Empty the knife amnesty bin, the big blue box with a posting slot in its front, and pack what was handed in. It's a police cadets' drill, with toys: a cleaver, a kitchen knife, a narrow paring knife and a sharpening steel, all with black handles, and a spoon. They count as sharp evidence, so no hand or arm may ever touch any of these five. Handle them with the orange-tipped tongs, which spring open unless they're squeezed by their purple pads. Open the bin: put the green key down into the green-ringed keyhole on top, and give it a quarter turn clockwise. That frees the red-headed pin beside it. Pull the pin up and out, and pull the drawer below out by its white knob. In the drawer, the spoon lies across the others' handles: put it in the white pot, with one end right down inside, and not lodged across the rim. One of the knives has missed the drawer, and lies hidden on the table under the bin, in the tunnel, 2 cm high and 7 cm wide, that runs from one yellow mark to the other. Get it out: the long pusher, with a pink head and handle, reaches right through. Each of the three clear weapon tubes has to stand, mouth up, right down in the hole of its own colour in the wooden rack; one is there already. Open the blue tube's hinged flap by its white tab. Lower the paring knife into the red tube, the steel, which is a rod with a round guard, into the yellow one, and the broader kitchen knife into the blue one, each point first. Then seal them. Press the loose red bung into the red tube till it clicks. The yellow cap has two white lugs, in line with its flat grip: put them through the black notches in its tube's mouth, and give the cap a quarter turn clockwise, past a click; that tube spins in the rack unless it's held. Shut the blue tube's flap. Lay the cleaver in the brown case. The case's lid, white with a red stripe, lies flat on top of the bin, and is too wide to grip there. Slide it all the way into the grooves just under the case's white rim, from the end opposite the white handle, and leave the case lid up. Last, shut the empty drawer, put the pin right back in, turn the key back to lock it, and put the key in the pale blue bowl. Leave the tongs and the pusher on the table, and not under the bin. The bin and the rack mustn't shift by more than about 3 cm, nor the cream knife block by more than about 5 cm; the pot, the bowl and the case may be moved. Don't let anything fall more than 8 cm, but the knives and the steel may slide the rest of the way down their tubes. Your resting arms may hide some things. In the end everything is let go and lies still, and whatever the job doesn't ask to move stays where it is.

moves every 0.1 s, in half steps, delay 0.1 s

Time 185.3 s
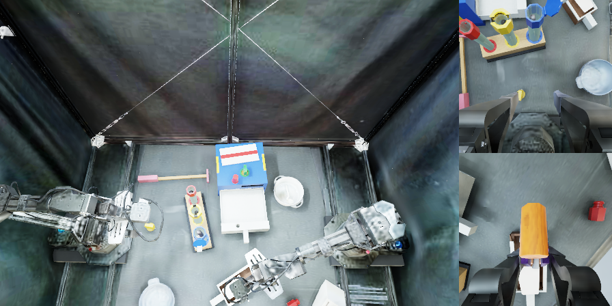C563 R535781273504600506551503414027 L434744307543590500500500600045

R505502502
R505502502
R504502500
hold
hold
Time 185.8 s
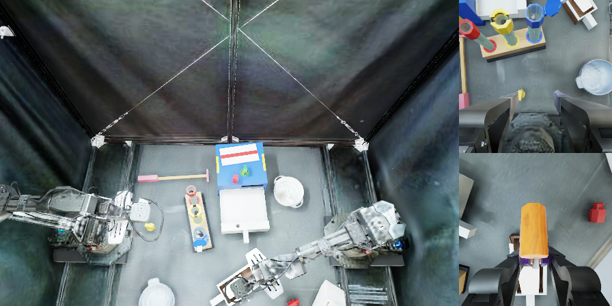C563 R535782274505600506550503414027 L434744307543590500500500600045

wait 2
R501510502499502503490
R503522501500506504490
R503526501502506504490
R500524500
R499522498
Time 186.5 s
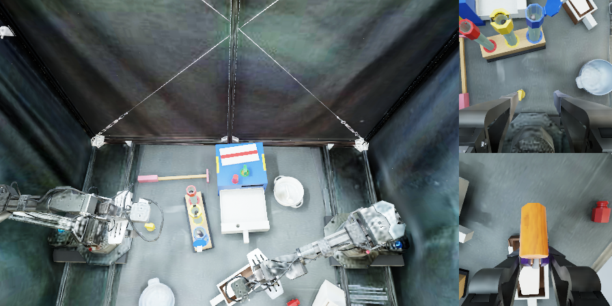C563 R536785274504600506548504412027 L434744307543590500500500600045

R500518500
R501518502
R501520502
R501522502
